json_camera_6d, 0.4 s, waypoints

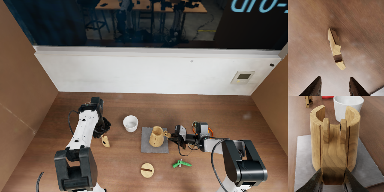R 156 245 854, -89 3 45, 30 -71 64, 21. L -229 210 796, -4 62 79, 70 -55 46, 31. Camera 889, 1 -66 -75
{"right": {"position": [0.156, 0.245, 0.854], "rotation": [-0.337, -0.702, -0.628, 0.296, -0.712, 0.637], "gripper": 0.021}, "left": {"position": [-0.229, 0.210, 0.796], "rotation": [-0.715, -0.566, 0.410, 0.698, -0.546, 0.463], "gripper": 0.031}}

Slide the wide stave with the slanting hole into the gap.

{"right": {"position": [0.156, 0.245, 0.854], "rotation": [-0.336, -0.702, -0.628, 0.295, -0.712, 0.638], "gripper": 0.016}, "left": {"position": [-0.233, 0.200, 0.805], "rotation": [-0.871, -0.372, 0.323, 0.488, -0.569, 0.662], "gripper": 0.030}}
